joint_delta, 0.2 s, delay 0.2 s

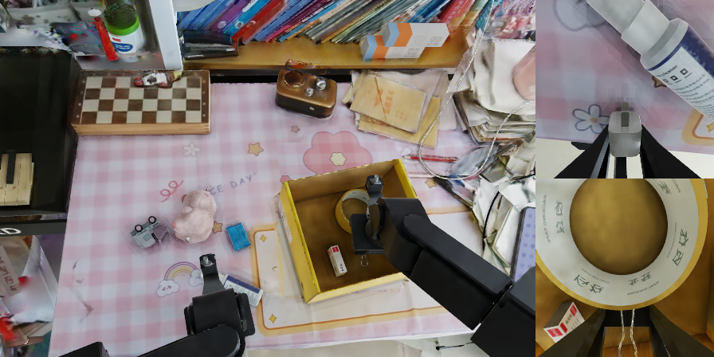R joints -59 32 84 -65 -85 -35 64, 514 -258 25, 1 0 -100, -6 -100 0, 38. L joints 46 -11 -79 86 67 81 -70, 384 26 20, -2 -1 -100, 17 -98 1, 25. Camera 319 10 772, 42 -10 -90, -7 -99 8

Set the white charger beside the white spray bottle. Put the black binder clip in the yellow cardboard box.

R502500500502500500500462 L501502495506493504505475
